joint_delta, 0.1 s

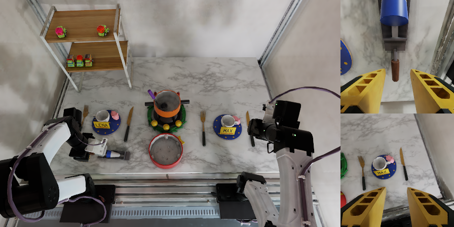R joints -12 46 50 -61 0 -1, 203 -355 198, 53 -13 -84, -23 -97 0, 37. L joints 12 74 36 -55 -1 106, 166 336 43, -3 -1 -100, -100 8 3, 43. Camera -109 -6 850, 50 -1 -86, -1 -100 1

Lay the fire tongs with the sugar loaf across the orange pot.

R500500500500500500501 L495512468567498495501
